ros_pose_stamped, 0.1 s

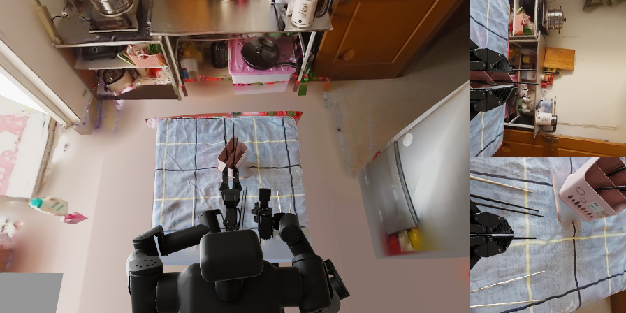R 331 -139 92, 51 2 -86, -4 -100 -4, 4. L 474 -6 212, 100 -1 -3, -1 -100 5, 24. Camera 38 -23 1377, 39 0 -92, -3 -100 -1
right_pose: {position: {x: 0.3308, y: -0.1386, z: 0.0918}, orientation: {x: -0.963, y: 0.026, z: -0.267, w: 0.015}}
right_gripper: {position: 0.0037}
left_pose: {position: {x: 0.4735, y: -0.0056, z: 0.2120}, orientation: {x: 0.719, y: 0.015, z: 0.695, w: 0.019}}
left_gripper: {position: 0.0239}

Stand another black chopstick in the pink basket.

right_pose: {position: {x: 0.3455, y: -0.1358, z: 0.1150}, orientation: {x: -0.951, y: 0.015, z: -0.307, w: 0.030}}
right_gripper: {position: 0.0000}
left_pose: {position: {x: 0.4436, y: -0.0056, z: 0.1968}, orientation: {x: 0.754, y: 0.003, z: 0.656, w: 0.019}}
left_gripper: {position: 0.0253}
